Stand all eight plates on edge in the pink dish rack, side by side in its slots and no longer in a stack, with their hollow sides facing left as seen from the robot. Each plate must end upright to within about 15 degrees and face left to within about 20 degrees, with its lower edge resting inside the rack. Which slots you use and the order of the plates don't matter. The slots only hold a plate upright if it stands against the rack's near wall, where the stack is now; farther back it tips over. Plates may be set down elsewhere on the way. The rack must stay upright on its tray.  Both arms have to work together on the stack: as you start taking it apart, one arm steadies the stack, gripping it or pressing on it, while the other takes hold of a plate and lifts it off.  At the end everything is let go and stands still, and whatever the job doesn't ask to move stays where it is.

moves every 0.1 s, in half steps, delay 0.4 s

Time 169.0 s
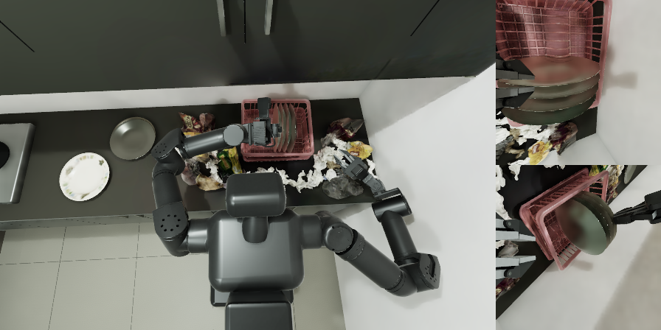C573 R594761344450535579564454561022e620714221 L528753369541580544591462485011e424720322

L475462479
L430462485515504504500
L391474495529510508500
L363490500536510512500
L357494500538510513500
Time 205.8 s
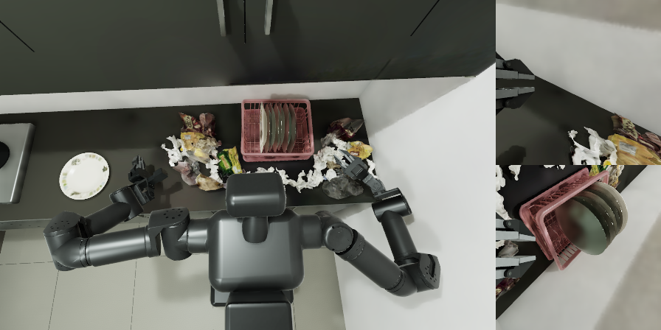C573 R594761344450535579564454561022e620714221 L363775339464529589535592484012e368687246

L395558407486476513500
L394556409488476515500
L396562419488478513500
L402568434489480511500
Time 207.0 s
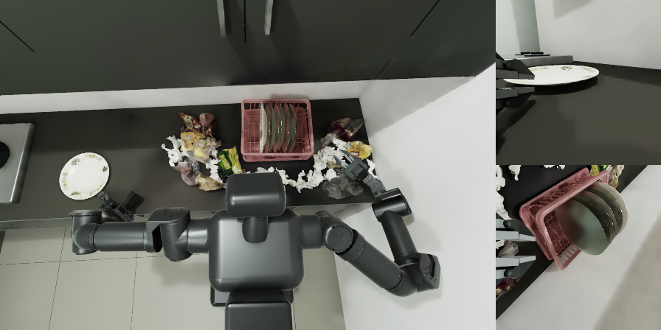C573 R594761344450535579564454561022e620714221 L315805307429529564522596481012e368705255

hold
hold
hold
L486506513
L474510526
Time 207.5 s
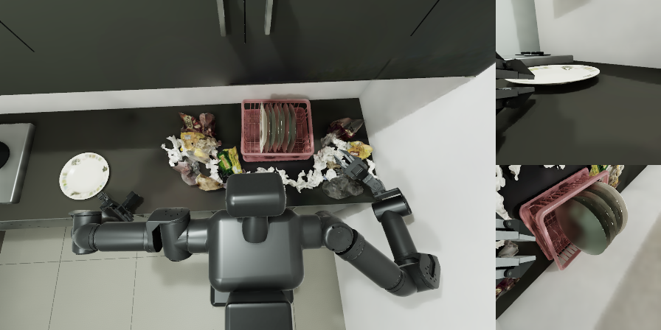C573 R594761344450535579564454561022e620714221 L314805306429530564522596480012e369706256

L476506529
L480502526
L483500522
L484500520
L492498514500500500488
L498498508500500500488
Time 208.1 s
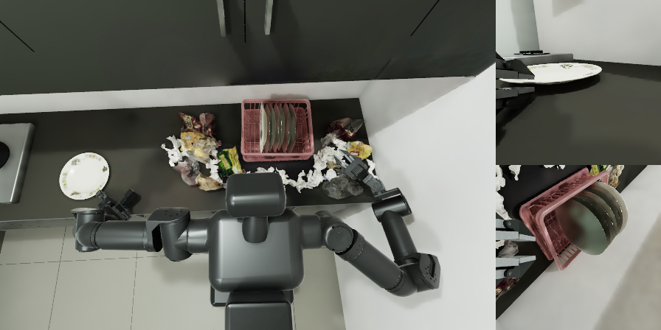C573 R594761344450535579564454561022e620714221 L310807310429530564522595479012e369708257

L502496507502500499495
L502498507
L501498504
L501498504
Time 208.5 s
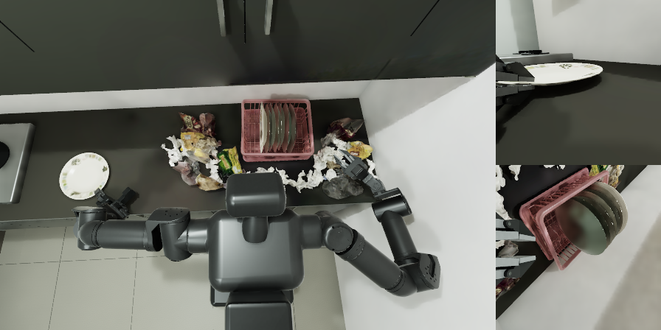C573 R594761344450535579564454561022e620714221 L308807312429530563522595479003e369709258

L501498504
hold
hold
hold
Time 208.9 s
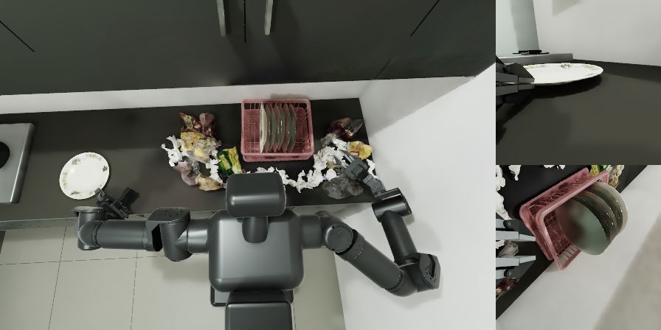C573 R594761344450535579564454561022e620714221 L308807312429530564522595480003e369709258

hold
L500472500
L500446500
L530422519502506499498
L562412538508514494498
L596422560511520489498
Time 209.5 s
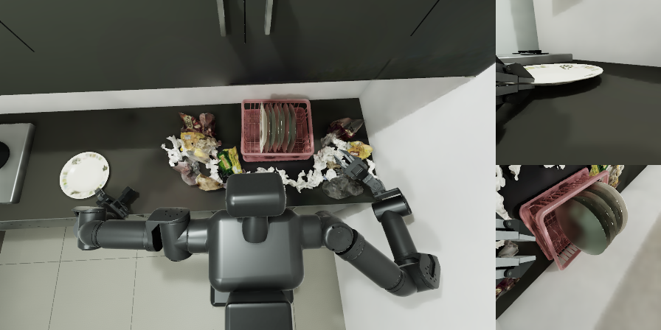C573 R594761344450535579564454561022e620714221 L308806312429531564523595479002e369706257

L605432562511522489498
L618440568512522487498
L616440567511522489498
L618440570511524489498
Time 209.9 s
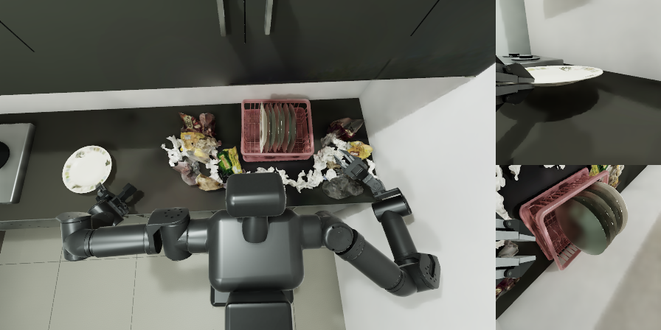C573 R594761344450535579564454561022e620714221 L320791319437532571525595480002e368695250

L616442567512524487498
L617440565512524487498
L619440566510524486498
L621438564510522480498e501482504
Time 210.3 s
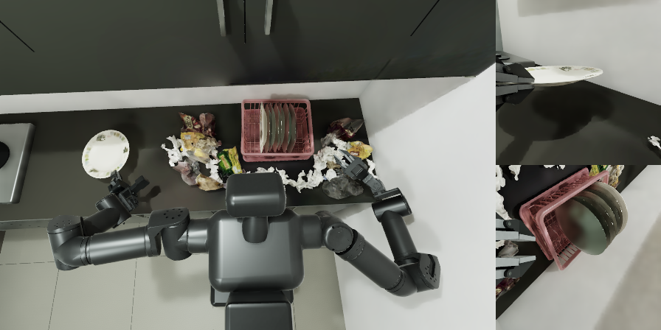C573 R594761344450535579564454561022e620714221 L344781332453532582531593482002e368688245

L622438561507522475498e500482506
L625442551503522468498
L625440545500520463498
L625432543499520458498
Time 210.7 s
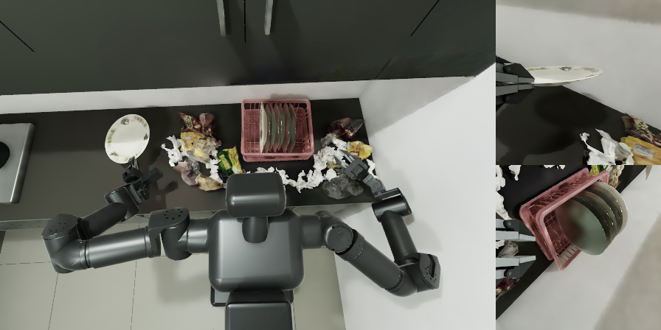C573 R594761344450535579564454561022e620714221 L369769345471530591539590482002e368685244

L628430541498518454498
L622430538495516451498
L623432534493518450498
L624430532491516450498
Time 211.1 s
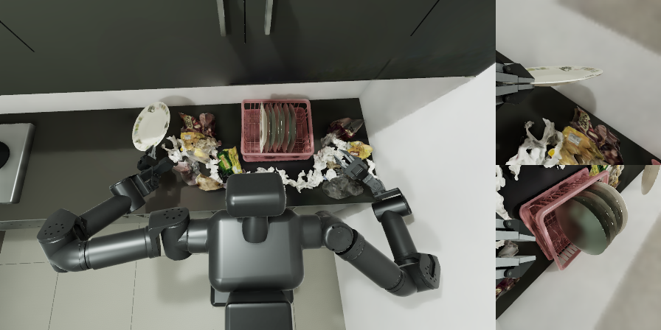C573 R594761344450535579564454561022e620714221 L394759354494537593559576473002e368683245

L628432531487512449498
L633430530484508452498
L637430529481504455498
L640428528475498462498
